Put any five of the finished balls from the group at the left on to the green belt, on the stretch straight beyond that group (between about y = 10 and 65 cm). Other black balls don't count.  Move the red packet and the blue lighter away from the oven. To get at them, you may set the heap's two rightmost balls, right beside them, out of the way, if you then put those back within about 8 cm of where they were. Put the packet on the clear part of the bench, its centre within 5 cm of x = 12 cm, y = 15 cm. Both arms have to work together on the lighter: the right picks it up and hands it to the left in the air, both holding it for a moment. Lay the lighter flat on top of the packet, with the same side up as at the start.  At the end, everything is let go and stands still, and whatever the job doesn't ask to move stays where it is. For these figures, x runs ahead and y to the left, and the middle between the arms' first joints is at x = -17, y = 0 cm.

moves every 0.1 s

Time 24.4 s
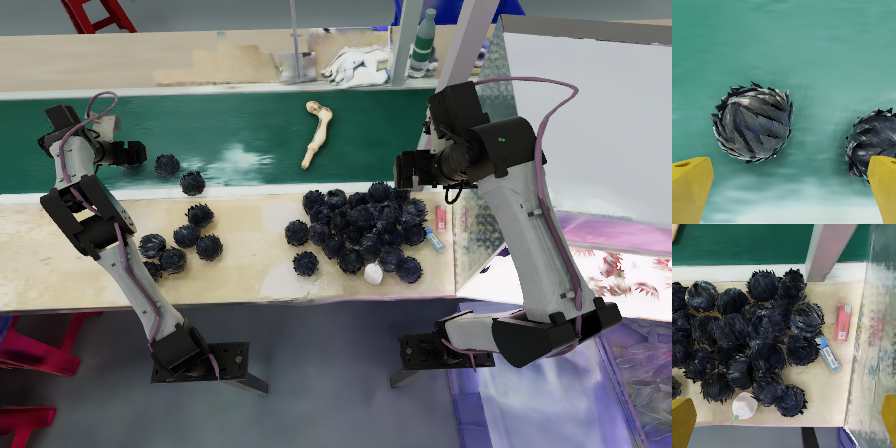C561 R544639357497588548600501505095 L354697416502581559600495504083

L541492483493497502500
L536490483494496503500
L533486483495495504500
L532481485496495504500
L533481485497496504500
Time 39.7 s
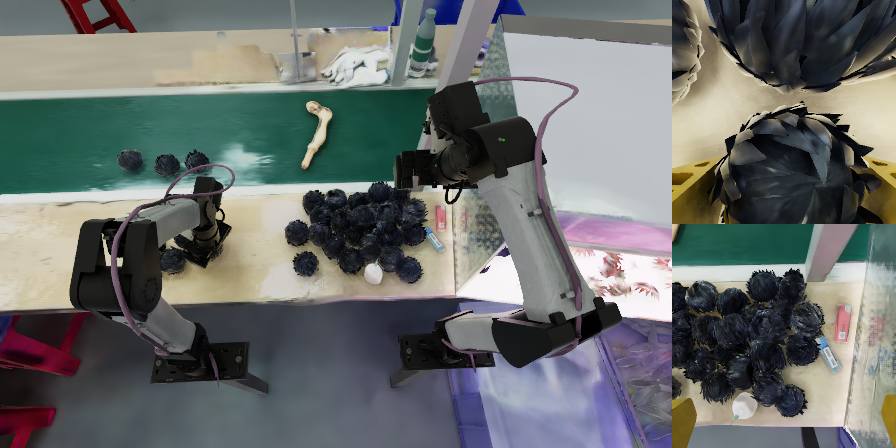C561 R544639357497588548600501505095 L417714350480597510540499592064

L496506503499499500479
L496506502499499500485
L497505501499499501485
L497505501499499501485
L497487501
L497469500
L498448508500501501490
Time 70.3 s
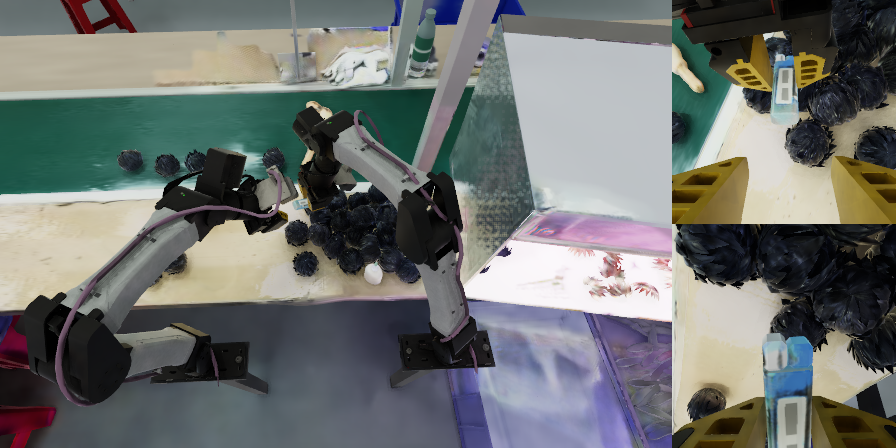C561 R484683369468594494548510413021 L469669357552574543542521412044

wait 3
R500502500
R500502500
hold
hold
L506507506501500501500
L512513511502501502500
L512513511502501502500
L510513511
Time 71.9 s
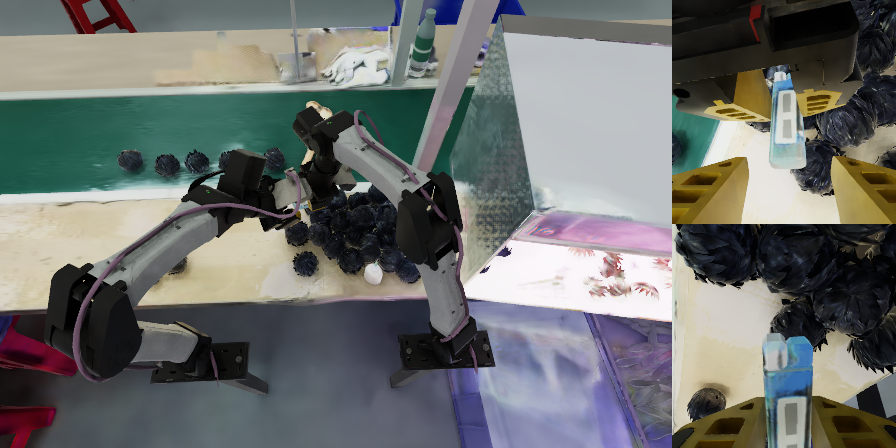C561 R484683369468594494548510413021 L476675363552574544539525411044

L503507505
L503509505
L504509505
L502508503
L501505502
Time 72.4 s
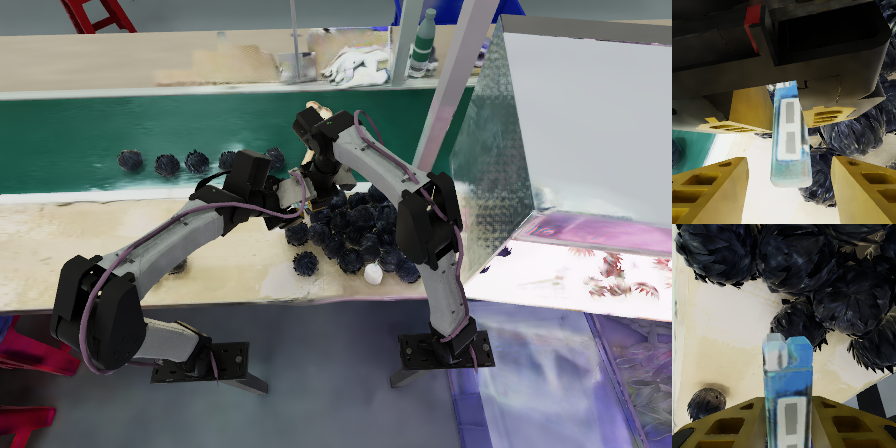C561 R484683369468594494548510413021 L477677365552573544539526412044

L499504501
L499503500
L499504500
L499504499
L499504499
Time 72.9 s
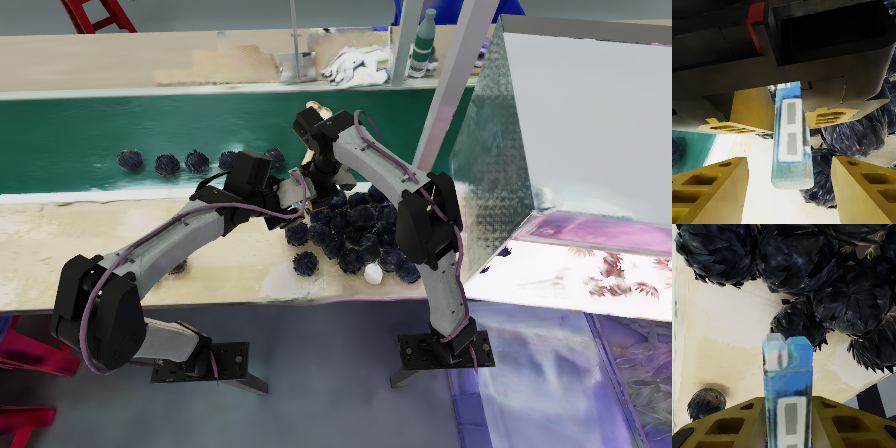C561 R484683369468594494548510413021 L477678365551573545540526412044

L499503500500500500466
L499501500500500500466
L500500500500500500482
L500500500500500500490
L499500500500500500490
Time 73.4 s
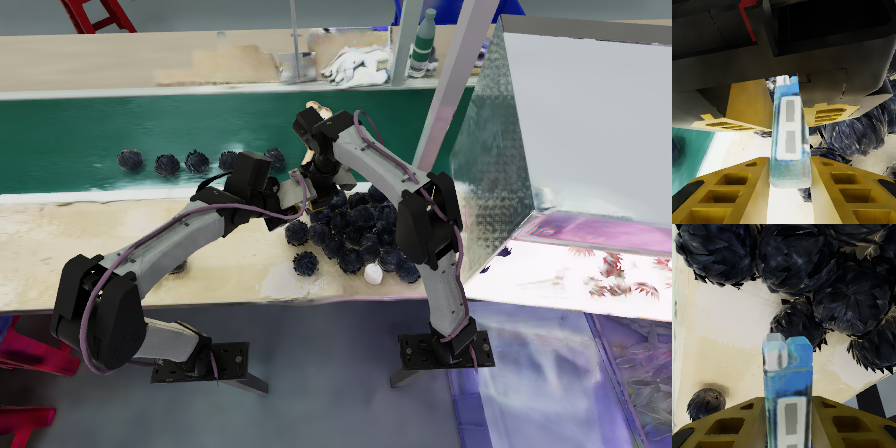C561 R484683369468594494548510413021 L477678365551573545540525412020

L499500500500500500490
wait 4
R500501500499500500521
R500501500499500500521
R500500500500500500515
hold
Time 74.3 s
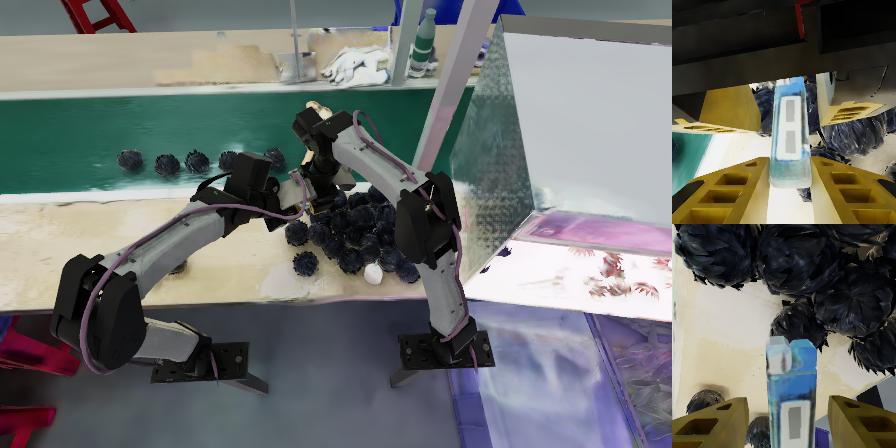C561 R484683369468595493548510413040 L477679365551574544540525412020

R501498498
R501498499
R506487499
R511475500500499499500
R521469499502496497489
R532469500504494494489
R542485494504490489494
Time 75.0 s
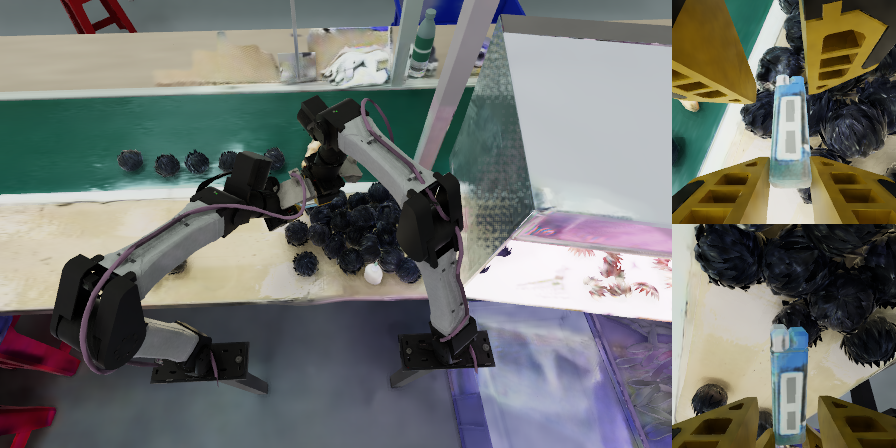C561 R488677370471595493550509414030 L477678365552573545540525412020

R546492491506487487500
R549495491509485486500 L489502502499500498490
R550497492510485485500 L479503505499499496490
R550499495511484485500 L469505507499499493490
R549501498512484485500 L466502508500499490490
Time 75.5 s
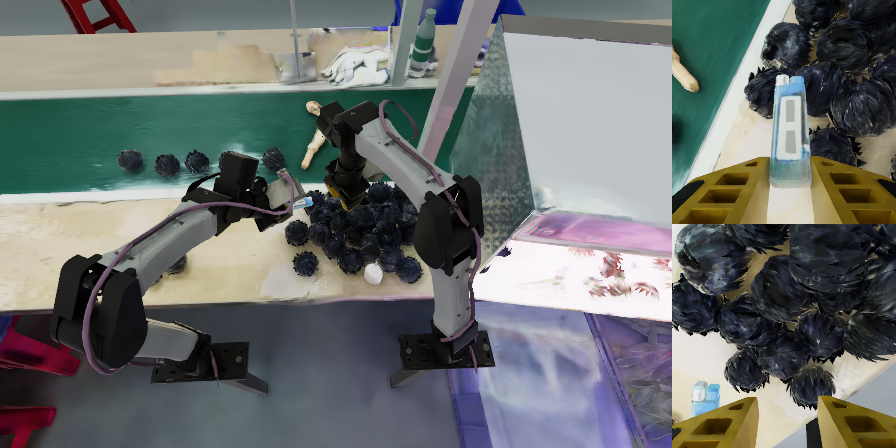C561 R503678367486599495563505422030 L471681366551574544543522412020

R548502500512484485500 L468497508502501488490
R547501502513484485500 L471493508504502486490
R546501504514483485500 L472492508504502486490
R547501504514483485500 L472493508504503486490
R547501504514483485500 L472493508504503486490
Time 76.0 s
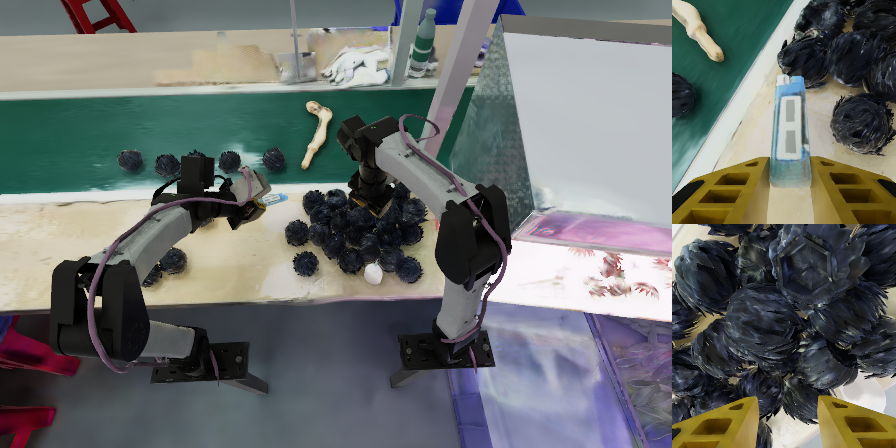C561 R520681364504600503576499435030 L455684370557568546551515415020

R547500505514484484500 L472497508503504486490
R546500506514484484500 L473502506502504487490
R546500507514484484500 L473503506501504487490
R546501507514483484500 L472500506502503487490
R546500507514483484500 L471498508502503486490
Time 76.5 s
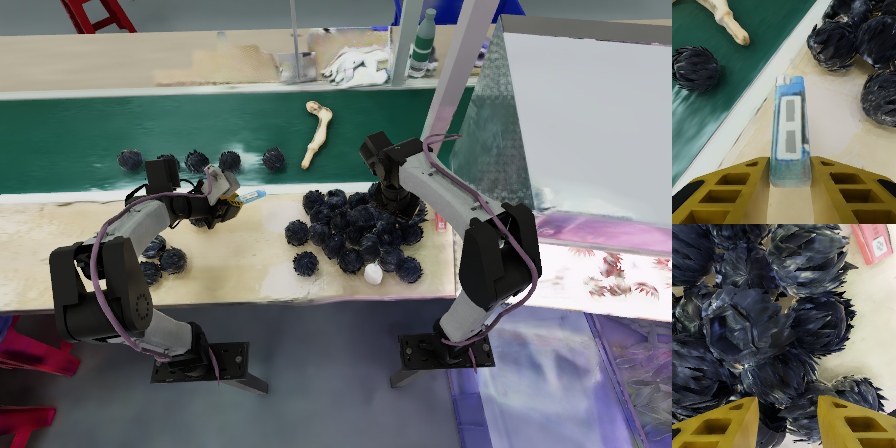C561 R539685362520597517587491451030 L438687373565559548555507417020

R545500507514483484500 L470494509503503486490
R545499508514484483500 L470493510503503486490
R544502509514484484500 L471493509503503486490
R543505509513485484500 L471495507502503486490
R539510510512486486500 L475495506502503487490
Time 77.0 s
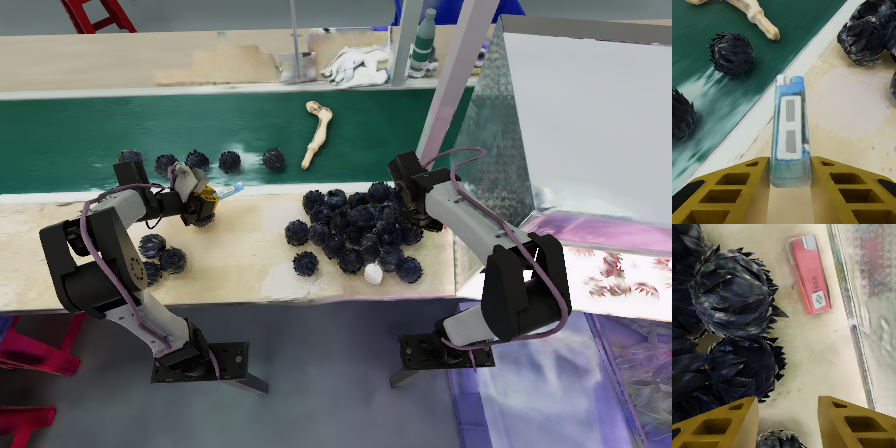C561 R554689360530591528591481464030 L425688377570550551558502418020

R534513512512488488500 L479494504501503488490
R522507513511491491500 L490493501501503490490
R516507514510493494500 L498492498501503492490
R511506515510495496500 L503492497501503494490
R512508512508497496500 L503492498501502494490
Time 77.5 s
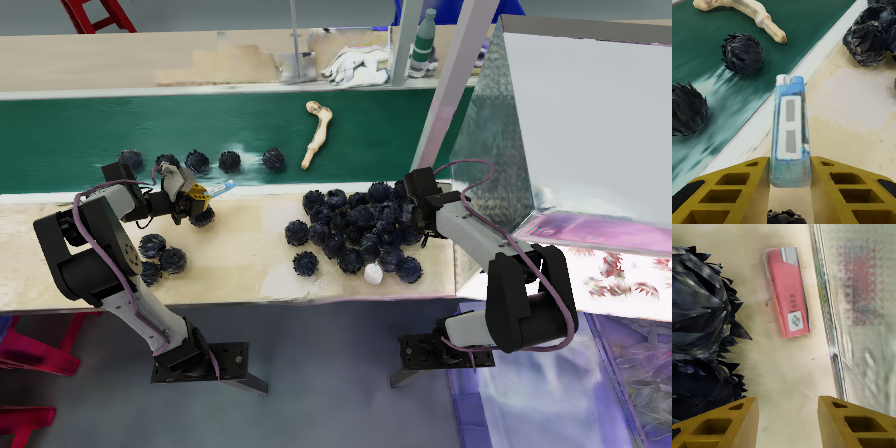C561 R563697361534587536593475473030 L419689379573545550557499418020

R511507510507498497500 L502493499500501495490
R507502510507499497500 L501493500500501495490
R507503509506499498500 L500494500500500496490
R506504507505500498500 L500496500
R507507505504500498500
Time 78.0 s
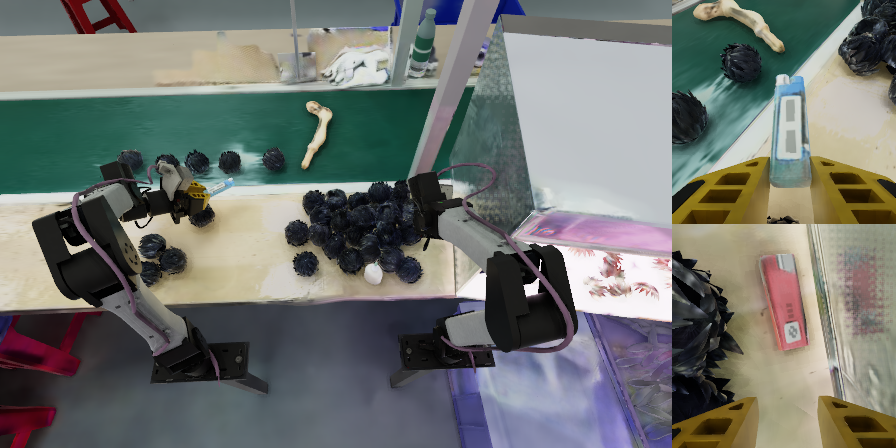C561 R565700362534585540593475473030 L419687379576542550556498417020

R506508504503500498500
R506509504503500498500
R506507504503500498500
R505504504503500499500
R504502504503500499500
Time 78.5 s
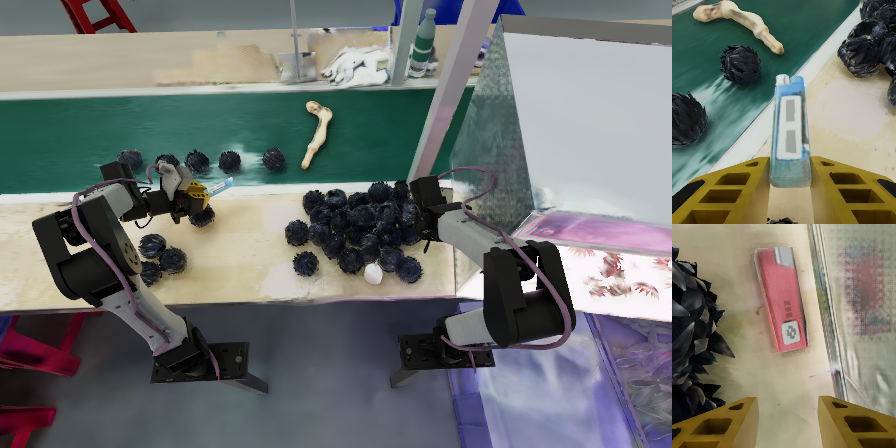C561 R566703362535585540593475473030 L419686379576541550556498417020

R503500504503500499500
R503501504503500499500
R503501503
R503501502
R502501502
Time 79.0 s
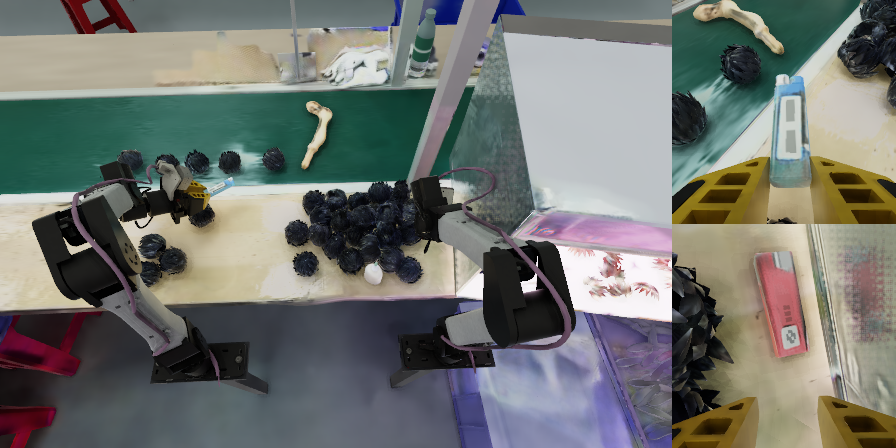C561 R566703363535584541593475473030 L419686379576541550556497417020

R502499502
R502498502
R502499501
hold
hold
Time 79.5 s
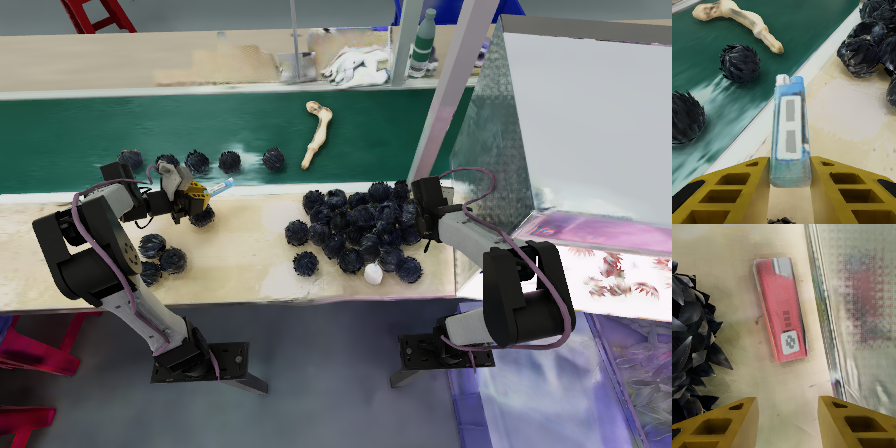C561 R567703363535584542593475473030 L419687378576541550556497417020

hold
hold
R504509504500500499482
R507516507500500499482
R507517508500500500490
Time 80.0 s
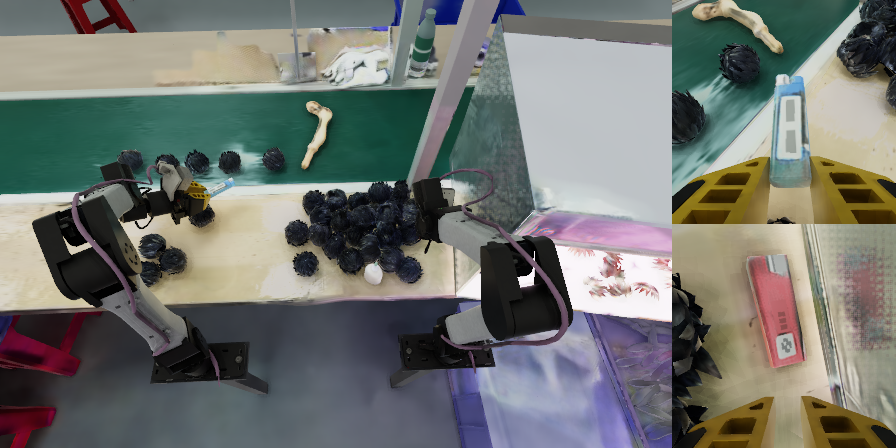C561 R568705364536583542592474472013 L419687378576541550556497417020

R506515510
R504510513503499501500
R503510513503499501500
R500508509
R498504506
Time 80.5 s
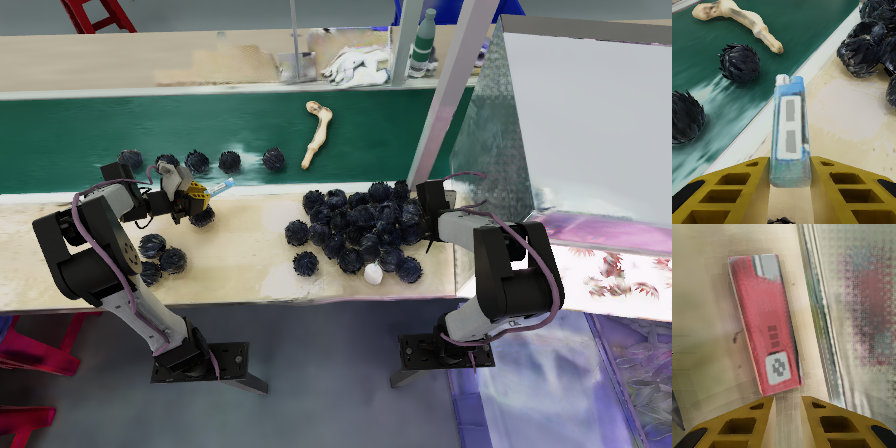C561 R571711366538583541592472471012 L419687378576541550556497417020

R496501505
R496501503
R497501502500499502528
R497501501500499502528
R497502501500499502516
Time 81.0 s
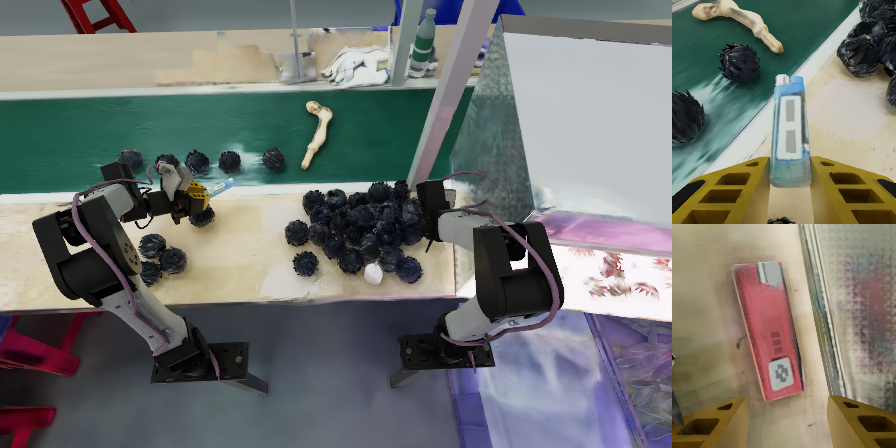C561 R571710367538582542592473471040 L419687378576542550556497417020

R497501501
R497501501
R498501500
R500504502500499501495
R501506503500500500495
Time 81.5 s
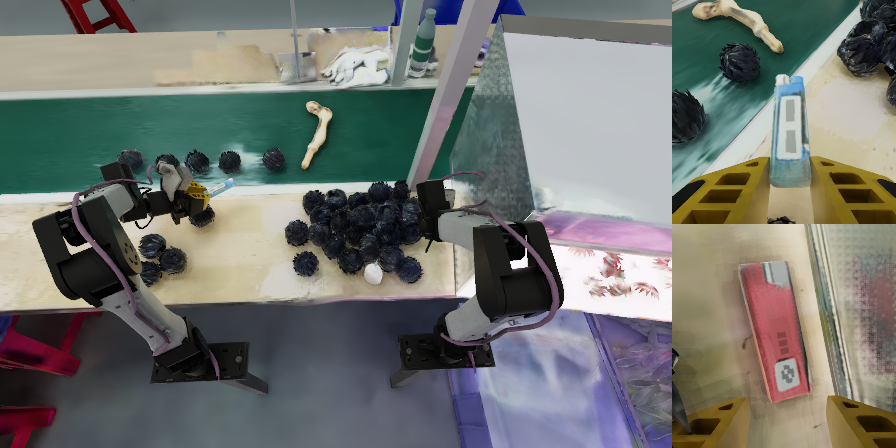C561 R571711367536583542593474472037 L419687378576542550556497417020

R503508504
R503505503
R503504503
R504504504
R504505504
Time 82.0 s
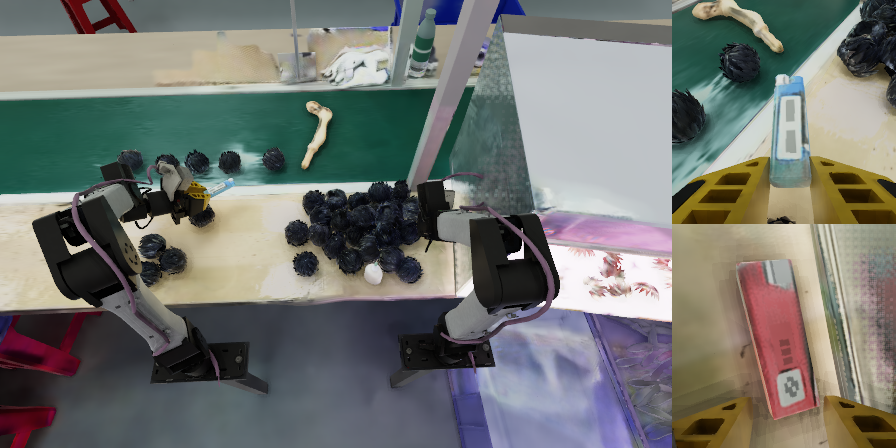C561 R571714369536583542592474472036 L419687378576542550556497417020

R503504503
R502501502
hold
hold
hold
hold
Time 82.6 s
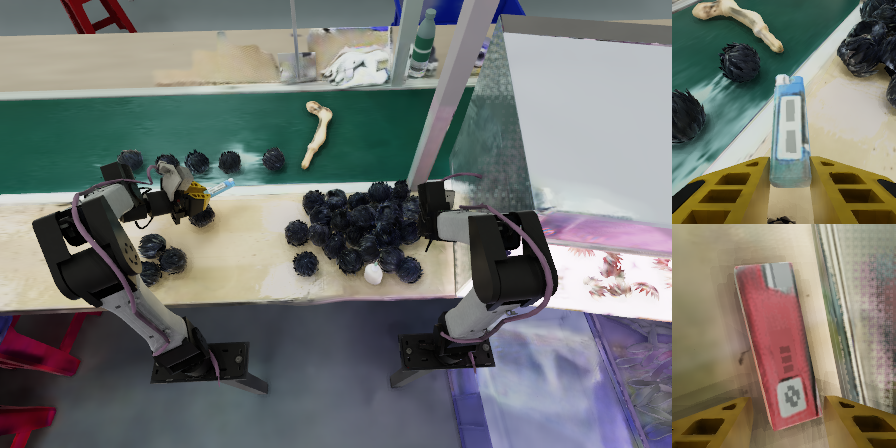C561 R572715369536583543593474472036 L419687378576542550556497417020

R501500499500500500481
R501500499500500500481
R501500499500500500490
R501500499500500500492
R501500499500500500492
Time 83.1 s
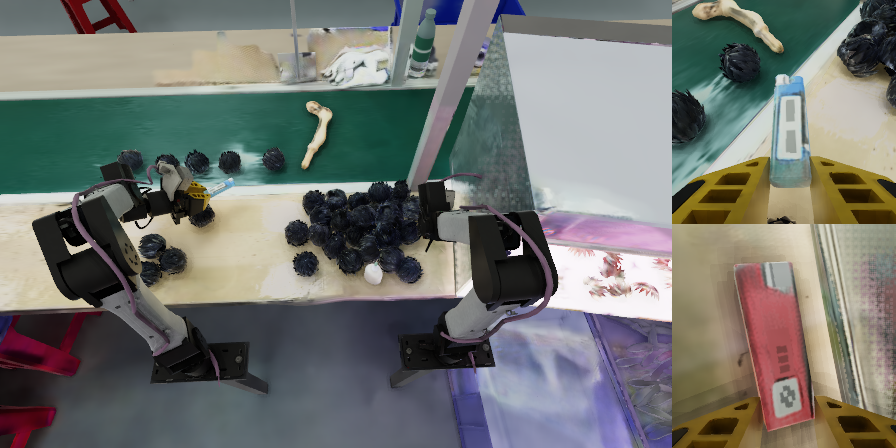C561 R572715369536583543593474472025 L419687378576542550556497417020

R500500499500500500492
hold
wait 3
R498487499499499500490
R495475500499498500490
R490452501499495500490
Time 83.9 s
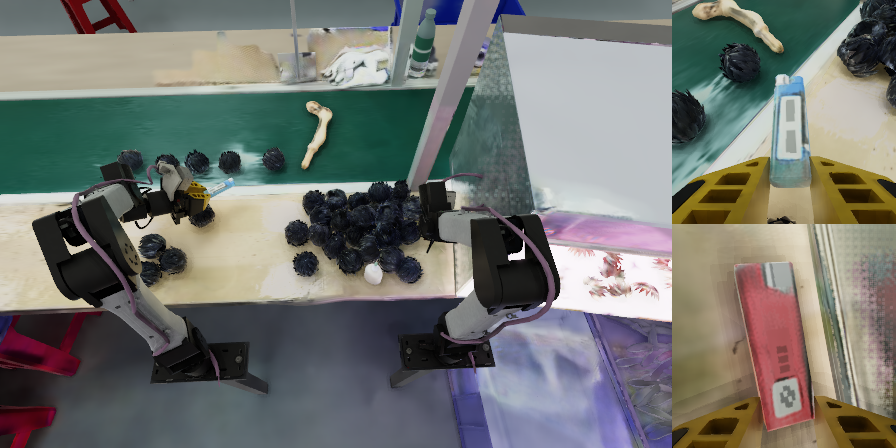C561 R572713368536584541593474473025 L419687378576542550556497417020

R486432508502493500490
R475427509502488500490
R467435502500483500490
R461459494496478499490
R460476490495476499490
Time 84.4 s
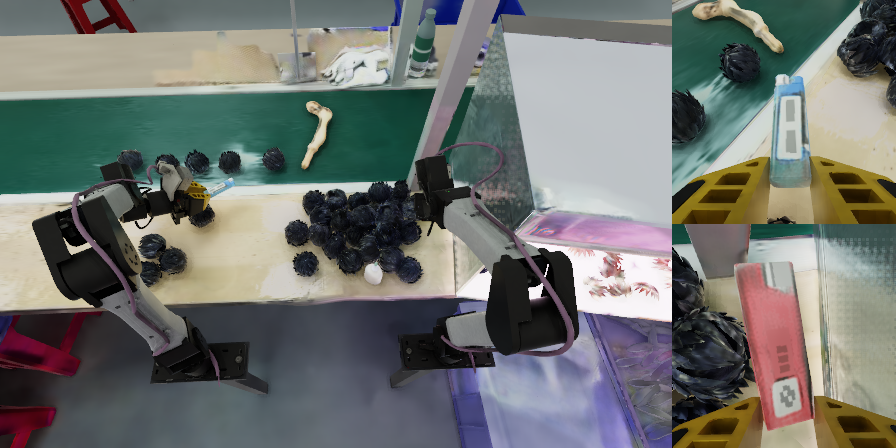C561 R562690370527582550596475488025 L419687378576542550556497417020

R458487491496474499490
R456489495498473500490
R454489498501472500490
R453490499502472501490
R453491499502472501490
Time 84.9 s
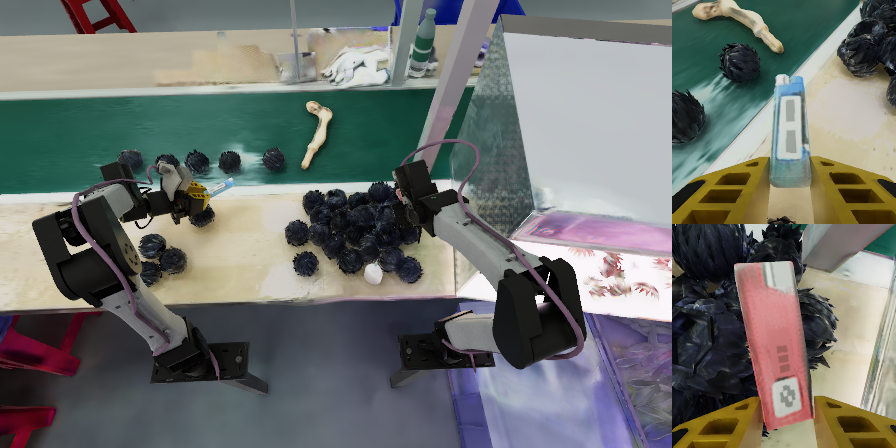C561 R546689366511585552594474522025 L419687378576542550556497417020

R452492499502472501490
R452492499503471502490
R451492500503471502490
R450492501503471503490
R449493501503471503490
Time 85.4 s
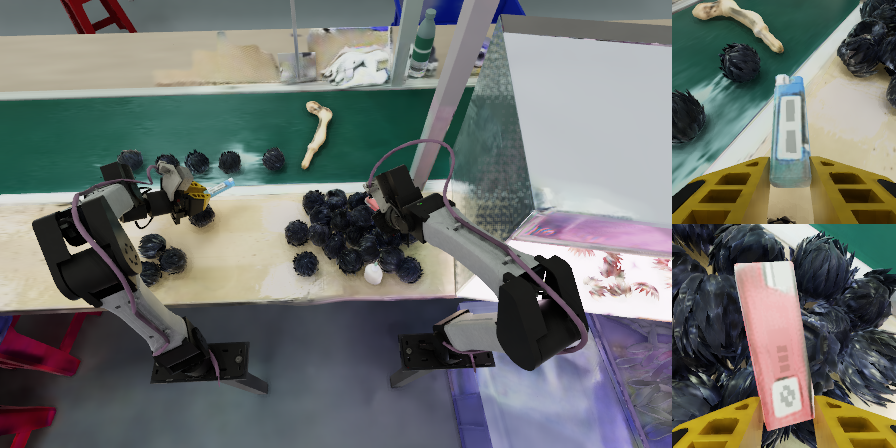C561 R530689363492585552581475553025 L419687378576542550556497417020

R448493501503471503490
R447491502504471503490
R445487504504470504490
R444485505505470504490
R444485505505470505490
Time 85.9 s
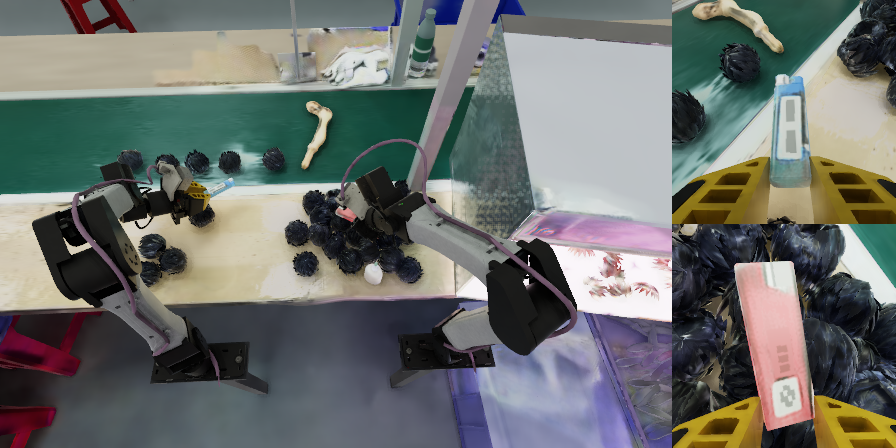C561 R515691360477586545561476576025 L419687378576542550556497417020

R444486502504470505490
R444487501503470505490
R443486500503470505490
R443487499503469505490
R444488497503469505490
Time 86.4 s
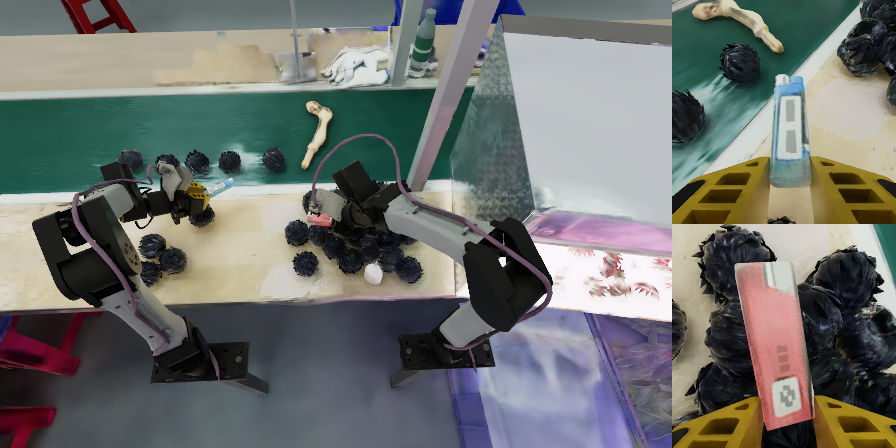C561 R497690359460586533528478593025 L419687378576542550556497417020

R445489496503469504490
R446490494502469504490
R447491492501469504490
R448492491500469503490
R449494489499469503490
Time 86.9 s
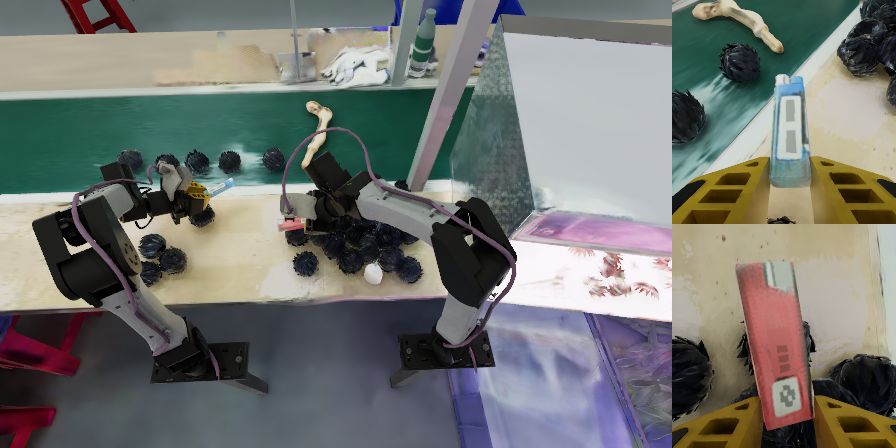C561 R481690358450585520499476597025 L419687378576542550556497417020

R449496487499469502490
R451503486499469502490
R454508485498470502490
R459518485498474502490
R464524485498477502490
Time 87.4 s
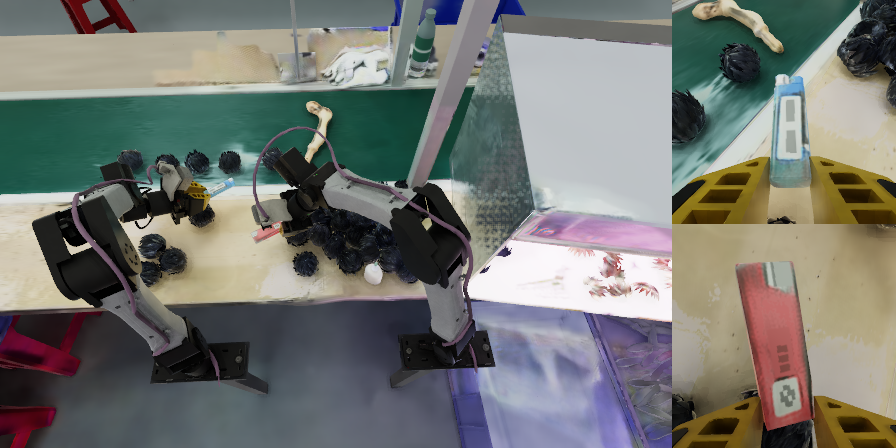C561 R463694356446584501464477590025 L419687378576542550556497417020

R471530486498483502490
R476529489498487503490
R481519493499492504490
R482515496500494505490
R484514496500496505490
